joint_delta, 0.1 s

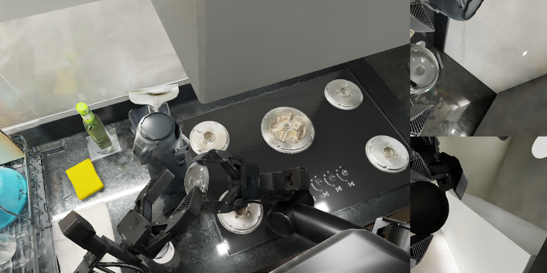R joints -11 -23 44 -76 -45 -63 58, 335 1 313, 12 80 59, 91 -33 26, 78. L joints 23 25 -2 -138 61 31 -26, 346 11 325, 50 -85 12, -72 -33 61, 101. Camera 143 56 861, 44 -17 -88, -37 -93 0

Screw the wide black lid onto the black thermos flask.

R500500500500500500500460 L499492481506484492498501
